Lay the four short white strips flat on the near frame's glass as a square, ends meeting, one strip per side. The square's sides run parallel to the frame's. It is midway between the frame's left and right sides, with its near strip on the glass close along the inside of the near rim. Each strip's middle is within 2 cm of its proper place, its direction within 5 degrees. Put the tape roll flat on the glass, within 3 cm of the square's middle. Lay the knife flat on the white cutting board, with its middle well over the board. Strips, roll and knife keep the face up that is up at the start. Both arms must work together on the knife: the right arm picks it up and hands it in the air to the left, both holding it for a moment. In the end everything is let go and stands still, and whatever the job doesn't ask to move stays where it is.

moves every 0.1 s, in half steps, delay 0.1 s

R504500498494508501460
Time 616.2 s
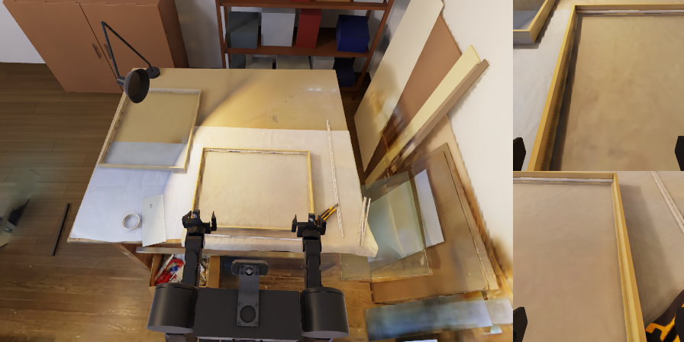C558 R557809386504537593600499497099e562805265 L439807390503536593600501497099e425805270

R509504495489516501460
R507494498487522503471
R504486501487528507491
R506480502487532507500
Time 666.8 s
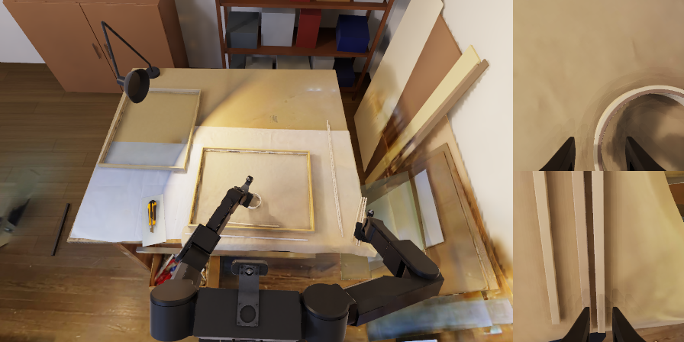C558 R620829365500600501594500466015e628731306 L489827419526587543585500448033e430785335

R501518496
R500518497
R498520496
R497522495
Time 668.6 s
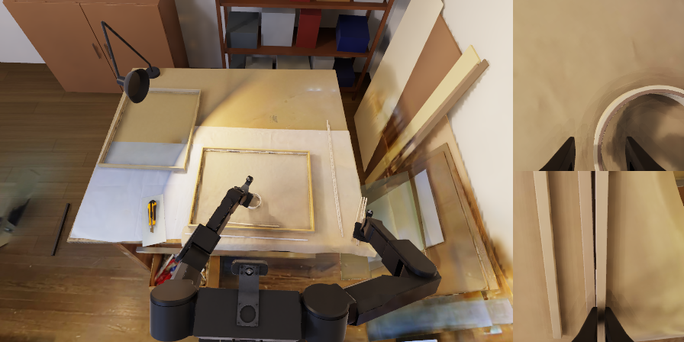C558 R620832366500600502594501467005e627733307 L489827419526587543585500448033e430785335

R502510491
R503510493
R503510493
R503510493
R503510493
R503510493
R503510493
R503510493
R503510493
R503510493
R503510493498500499523
R503510493498500499523
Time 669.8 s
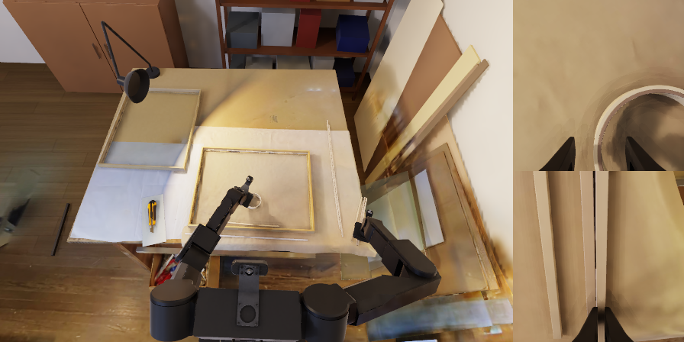C558 R620832366500600502594501466006e627733307 L489827419526587543585500448033e430785335

R501510493498500499518
R489510494
R487510494
R489510494
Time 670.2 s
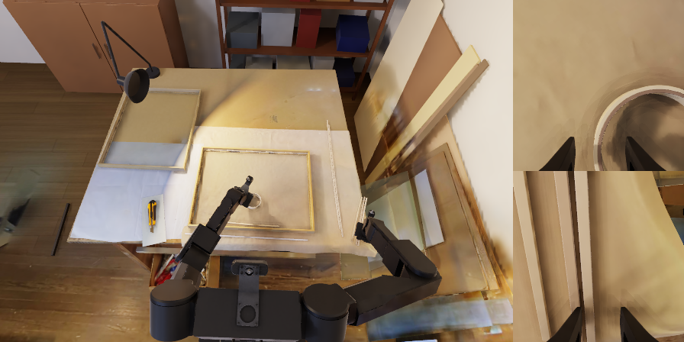C558 R622832365501600502594500465025e627733307 L489827419526587543585500448033e430785335

R489510494
R489510494
R489510494
R489510494
R489510494
R489510494
R489510494
R489510494
R489510494
R489510494497498500517
R489510494497498500517
R485510496497496503510
R483510496497494503500
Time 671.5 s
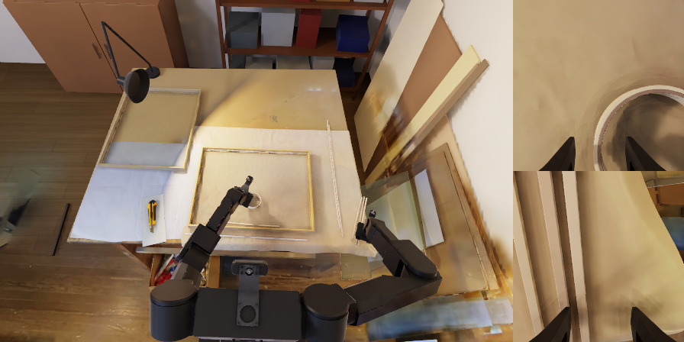C558 R623831365502600501593499464040e627733307 L489827419526587543585500448033e430785335

R484510497
R484510497
R484510497
R484510497
R484510497
R484510497
R485510496
R484510497
R485510496
R484510497
R485494496 L500480500
R485476496 L499460502
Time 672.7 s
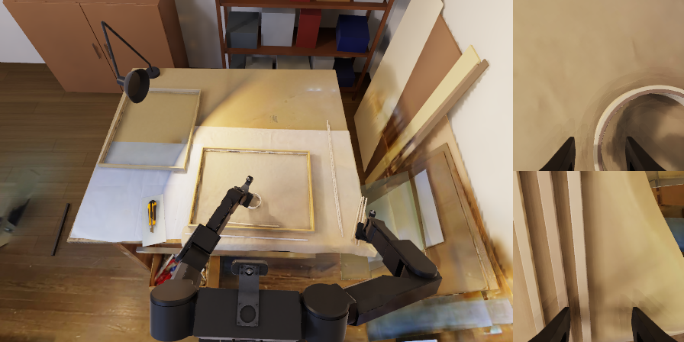C558 R622831365501600501593499464041e627733307 L488828419525587542585500448033e430785335

R486478499 L496432502
R495484503 L494416501504500495500
R508484506 L495420506508500493500
R509484508504500498473 L476430501516506490500
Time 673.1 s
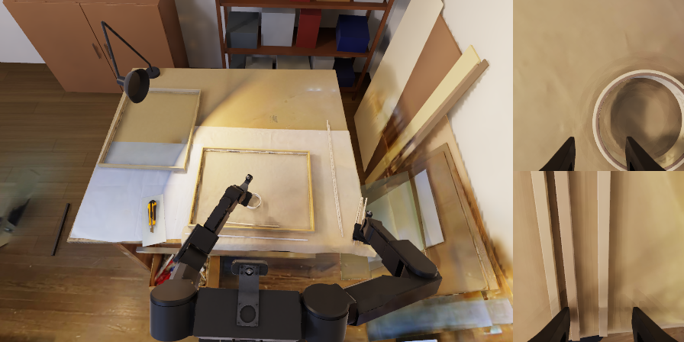C558 R619831364499600499594500466041e628732307 L487819416524588540585501447033e427785334

R508484506504500498473 L456440488520512485500
R506488505503500497485 L453462491515506491500
R502492504 L449482480509506492500
R497496503 L460474473514512486500
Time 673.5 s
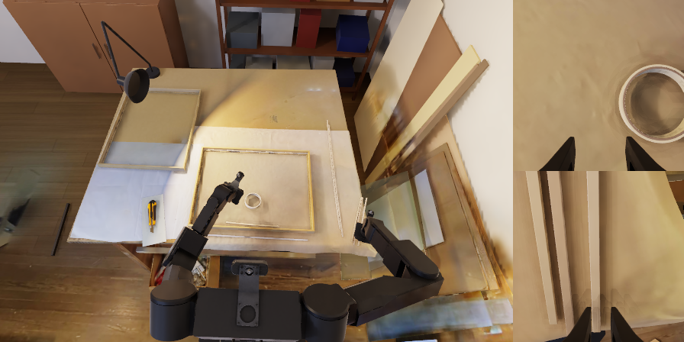C558 R620830364500600500594500466013e628732306 L479810416532582547582501442033e417785330

L466474478513508490500
L444480480510504490500
L453468475514512486500
L459476480512506492500
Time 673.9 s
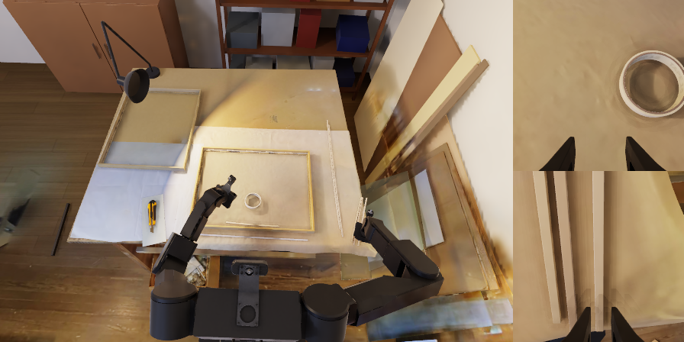C558 R620829364500600500594500466013e628731306 L472806411543575550576500435033e408785324

L445480482509504492500
L452470474514512486500
L459478480512506492500
L444482480509504492500
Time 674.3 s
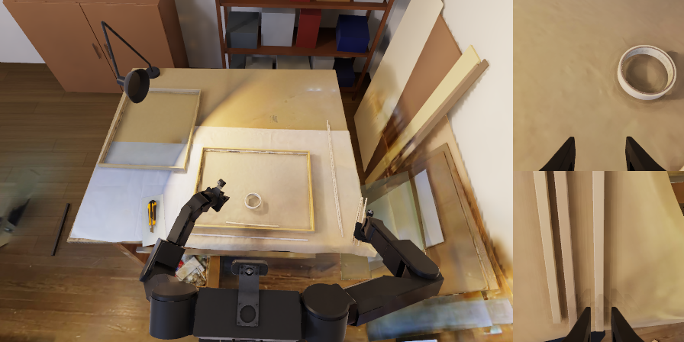C558 R620829365500600500594500467013e628731306 L463802407551568553572500430033e398784317

L452470474513512484500
L458480479509506492500
L440484482508502493500
L452470474513512484500
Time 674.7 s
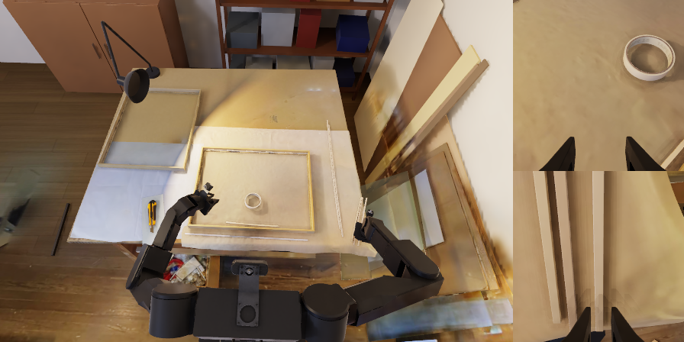C558 R620829365501600500594500467013e628731306 L454798403559561554567500426033e389780310

L459482480508506491500
L440486485505502494500
L446474477510510485500
L453490482505504491500
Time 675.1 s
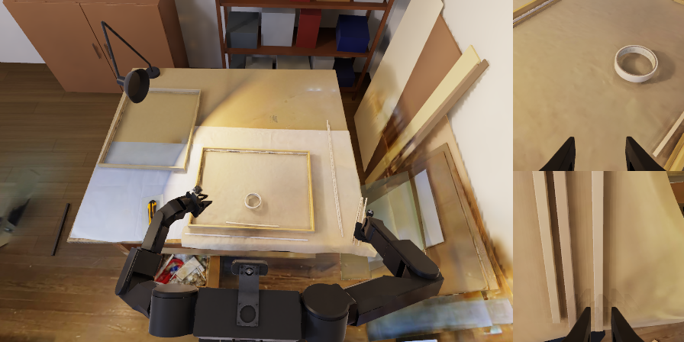C558 R620829365501600500594500466013e628731306 L448792398569550552560500420033e382776305

L438498488502500494500
L456488485507506488500
L450490486504504488500
L455500495
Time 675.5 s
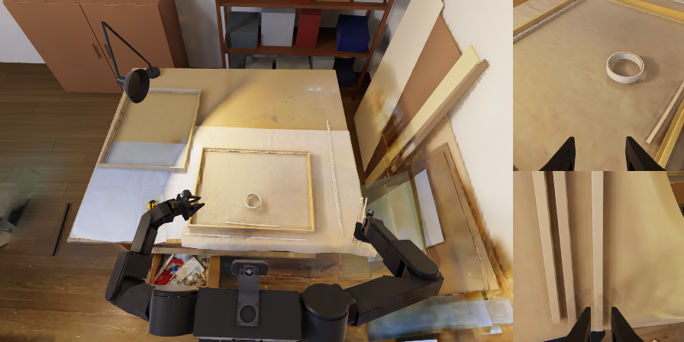C558 R620829364501600500594500466013e628731306 L440789394575543550555501416033e377773300

L466498498501498496500
L475494493503502493500
L468496492501500493500
L467498496499498494500
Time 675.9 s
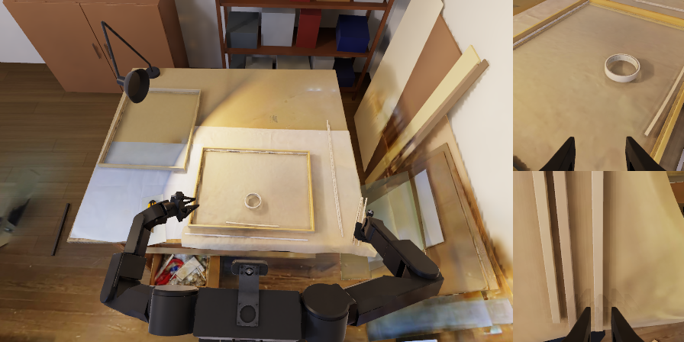C558 R620829364501600500594500466013e628731306 L435788392578539549553501415033e374770298

L475498496
L477498497501498496500
L478496495502500494500
L476498498501500496500
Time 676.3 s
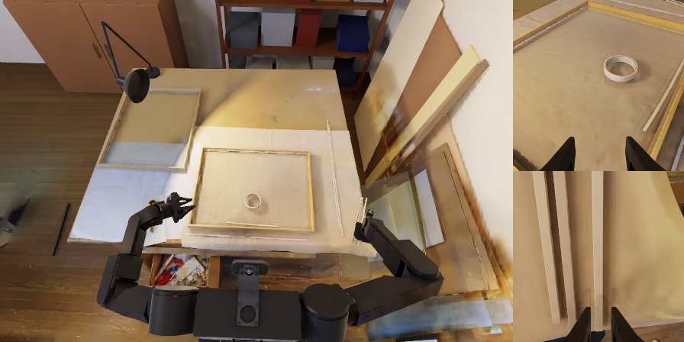C558 R620829364501600500594500466013e628731306 L432786391580536548551501414033e373769297

L478500498
L483502502
L490500502
L492502501
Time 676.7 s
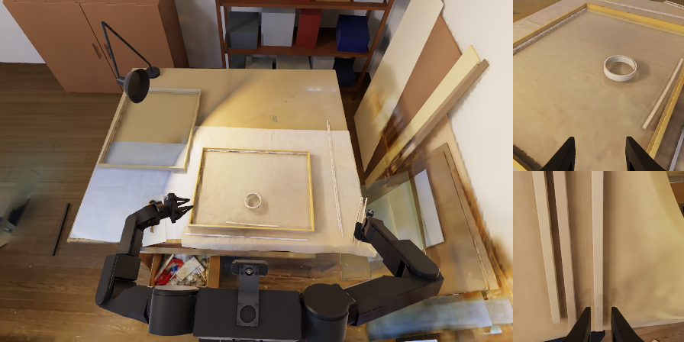C558 R620829364501600500594500466013e628731306 L430786390581535548551501414033e372768296

L492502501
L494502501
hold
hold
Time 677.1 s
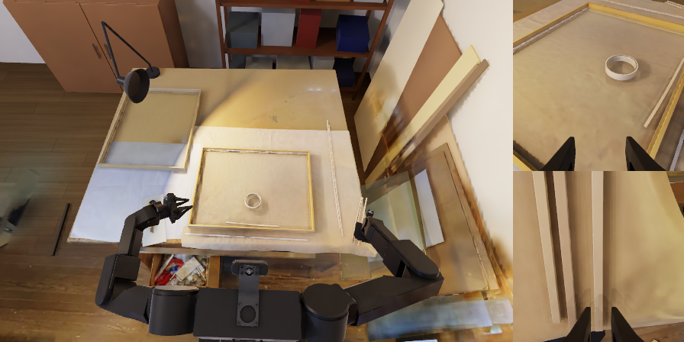C558 R620829364501600500594500466013e628731306 L429786391580535548552500414033e372768296

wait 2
R500502500499500502506
R500504500500500500506
R502508501
R500510500
R498514499
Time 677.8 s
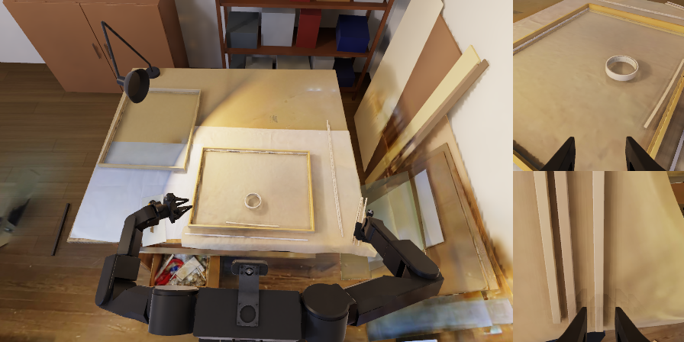C558 R620829365501600501594500467018e628731306 L429786391580535548552500414033e372768296

R500516497
R501518496
R497518497
R494520498
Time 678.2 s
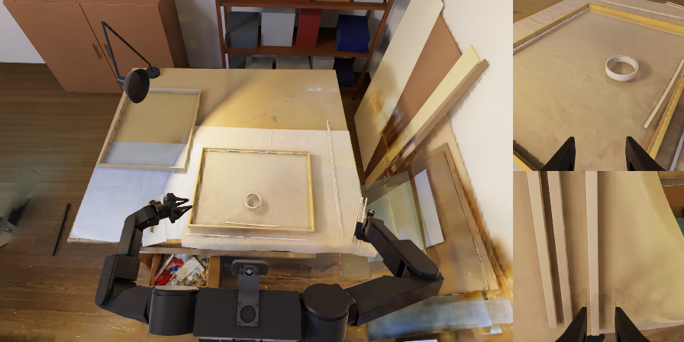C558 R621829365501600501594499466018e628731306 L429786391580535548552500414033e372768296

R493522497
R492524494
R495524491
R493522489
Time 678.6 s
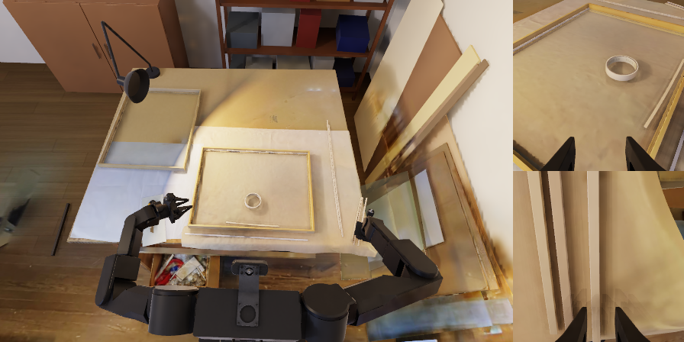C558 R621830366501600502594499466018e628732307 L429786391580535548552500414033e372768296

R492520491
R492518491
R492518491
R492518491
R495514493
